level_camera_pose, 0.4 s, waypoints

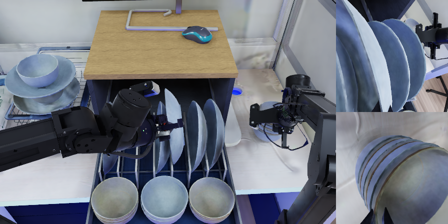R 352 678 640, 7 86 51, 13 -52 85, 9. L 10 509 469, 59 51 62, 79 -53 -32, 3. Camera 741, 1 70 71, 100 -1 0
R588669410507586551513448585009 L503627367559551562579447468003

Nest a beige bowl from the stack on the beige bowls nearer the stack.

R588670410507585552513448584000 L504637367560551561578447467000
